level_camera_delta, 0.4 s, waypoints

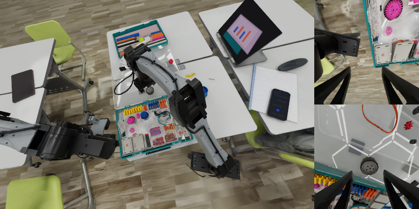R -105 547 318, -4 100 5, 78 0 63, 67. L -268 504 16, -1 100 0, 100 1 7, 70. Camera 618, -9 93 36, 100 10 0

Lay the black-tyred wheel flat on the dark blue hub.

R501501499500500500501 L500500500500500500499
